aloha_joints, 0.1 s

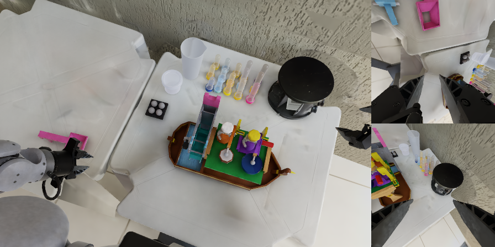R joints 40 -29 -69 -89 72 7 32, 499 -302 289, 45 42 -78, 81 -56 16, 82. L joints 55 23 7 -124 -172 5 6, 184 347 142, 36 -27 -89, 91 -12 40, 32. Camera 100 12 897, 37 13 -92, 34 -94 0
[0.954, 0.406, 0.130, -2.172, -3.000, 0.088, 0.107, 0.39, 0.697, -0.501, -1.202, -1.545, 1.263, 0.123, 0.561, 0.99]

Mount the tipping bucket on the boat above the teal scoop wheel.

[0.959, 0.418, 0.112, -2.158, -3.021, 0.069, 0.163, 0.39, 0.697, -0.499, -1.204, -1.546, 1.261, 0.122, 0.564, 1.00]
